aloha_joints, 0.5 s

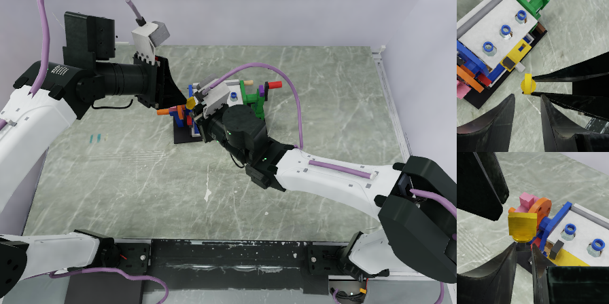R joints 53 99 55 34 9 4, 328 85 197, 71 68 -15, 69 -73 -4, 15. L joints -15 84 76 -35 35 1, 337 116 249, 44 -71 -56, -62 -68 38, 27. Camera 1 -1 720, 39 1 -92, 1 -100 0
[-0.258, 1.459, 1.322, -0.612, 0.610, 0.019, 0.30, 0.927, 1.721, 0.957, 0.594, 0.150, 0.070, 0.17]

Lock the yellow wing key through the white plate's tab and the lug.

[-0.264, 1.458, 1.296, -0.606, 0.604, 0.034, 0.29, 0.927, 1.721, 0.953, 0.595, 0.150, 0.072, 0.00]
